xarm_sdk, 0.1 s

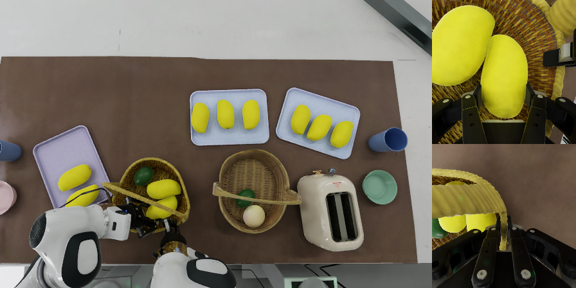R 313 116 74, 31 13 -94, -87 -36 -33, 11. L 346 183 44, -1 -54 -84, -81 -49 32, 59. Camera 454 -4 851, 16 -2 -99, 0 -100 2
right.set_servo_cartesian([312.6, 115.5, 73.8, -160.5, 0.1, -67.2])
right.set_gripper_position(109)
left.set_servo_cartesian([346.0, 182.7, 44.1, 159.0, -26.0, -49.4])
left.set_gripper_position(574)

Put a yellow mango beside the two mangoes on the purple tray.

right.set_servo_cartesian([312.5, 115.8, 74.0, -160.5, 0.2, -67.2])
right.set_gripper_position(2)
left.set_servo_cartesian([345.2, 183.8, 41.3, 158.9, -25.3, -49.3])
left.set_gripper_position(712)
